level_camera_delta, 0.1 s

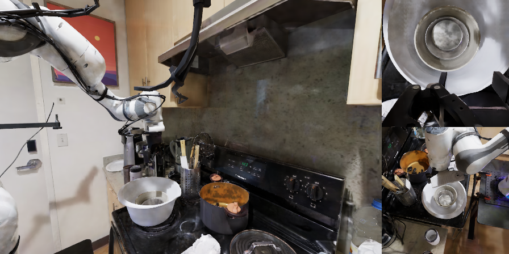R -164 272 697, 4 100 0, 37 -1 93, 60. Camera 518, 0 12 99, 100 0 0

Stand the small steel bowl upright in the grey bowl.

R494499492500497503499
